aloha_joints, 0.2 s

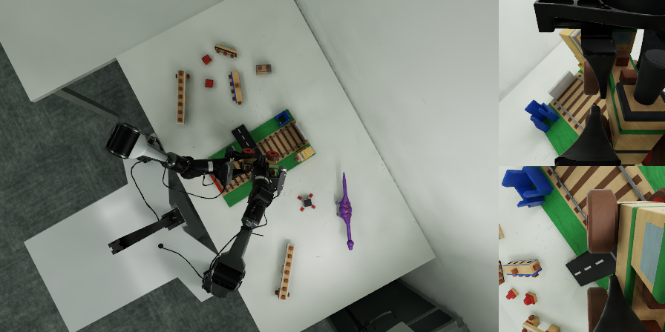R joints 36 111 -85 18 42 62, 359 24 126, 25 45 -86, -52 -69 -51, 31. L joints -53 89 -32 -48 -40 63, 313 51 136, 85 -36 -38, -52 -68 -52, 56. Camera 294 -5 1331, 2 4 -100, 88 -47 0
[-0.930, 1.561, -0.557, -0.842, -0.700, 1.098, 0.56, 0.635, 1.932, -1.484, 0.316, 0.741, 1.085, 0.31]

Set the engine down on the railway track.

[-0.912, 1.593, -0.588, -0.803, -0.704, 1.067, 0.56, 0.635, 1.932, -1.484, 0.316, 0.741, 1.085, 0.00]
